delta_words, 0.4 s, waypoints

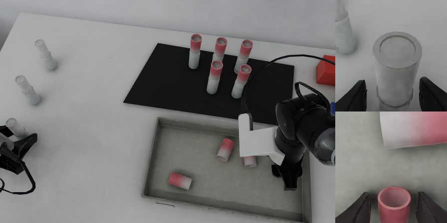R 239 661 229, 15 99 -1, 7 0 100, 38. L -312 647 290, 46 49 74, 85 -2 -52, 44. Camera 681, 0 88 47, 100 0 0

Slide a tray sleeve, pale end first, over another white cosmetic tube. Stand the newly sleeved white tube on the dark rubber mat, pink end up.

R right 0 tipaway 0 close 22 L up 2 away 1 tipaway 0 close 33
